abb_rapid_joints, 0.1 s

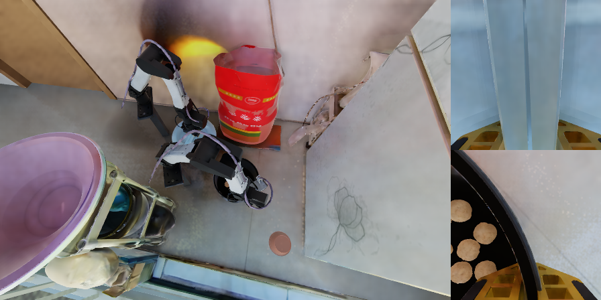R joints -37 140 62 -2 -14 -58, 270 -464 134, 31 1 -95, 14 -99 3, 5. L joints -37 132 43 -2 1 -90, 159 -1 151, -2 2 -100, 63 -78 -3, 26. Camera 103 -595 1050, 17 41 -90, 88 -47 -5
T_ROB_R: MoveAbsJ [-36.6,139.7,62.2,-1.8,-14.4,-58.2], vmax, fine, tool0;
T_ROB_R: g_MoveTo 4.6;
T_ROB_L: MoveAbsJ [-36.6,132.1,42.8,-2.4,0.7,-90.4], vmax, fine, tool0;
T_ROB_L: g_MoveTo 26.4;

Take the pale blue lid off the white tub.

T_ROB_R: MoveAbsJ [-36.3,138.3,62.1,-1.9,-15.9,-56.9], vmax, fine, tool0;
T_ROB_R: g_MoveTo 0.0;
T_ROB_L: MoveAbsJ [-36.3,131.2,42.8,-2.7,0.9,-90.1], vmax, fine, tool0;
T_ROB_L: g_MoveTo 0.0;
